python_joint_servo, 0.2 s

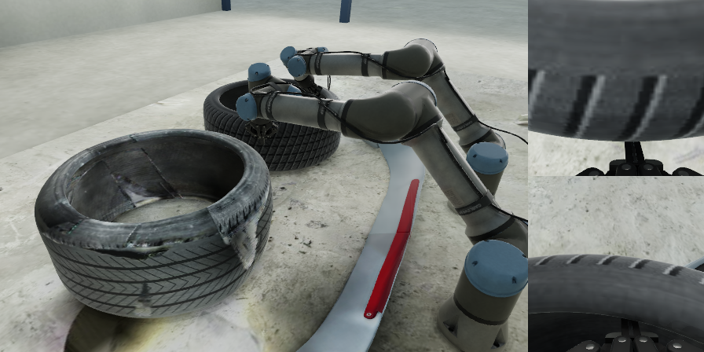R joints -95 -135 -52 -98 48 117, 707 -647 206, -26 -66 -70, -91 42 -6, 0. L joints -106 -138 -50 -72 76 55, 761 -153 165, 10 -31 -95, -96 -29 0, 0. Camera 201 1022 788, 37 -78 -51, -90 -43 0
right.servo_j([-1.651, -2.351, -0.907, -1.705, 0.834, 2.036])
right.gripper.move(0.000)
left.servo_j([-1.850, -2.404, -0.866, -1.256, 1.322, 0.967])
left.gripper.move(0.000)

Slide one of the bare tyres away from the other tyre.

left.servo_j([-1.853, -2.408, -0.864, -1.259, 1.322, 0.966])
